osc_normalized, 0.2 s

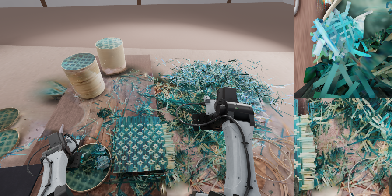R 277 -279 306, 44 1 -90, -1 -100 -2, 98. L 211 374 98, 24 22 -95, 3 -98 -22, 55. Camera -79 -11 847, 70 -1 -71, -3 -100 -1

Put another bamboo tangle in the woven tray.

[0.000, 0.000, 0.000, 0.000, 0.000, 0.000, -1.00, -0.057, 0.038, -0.049, 0.025, -0.009, -0.012, 0.01]
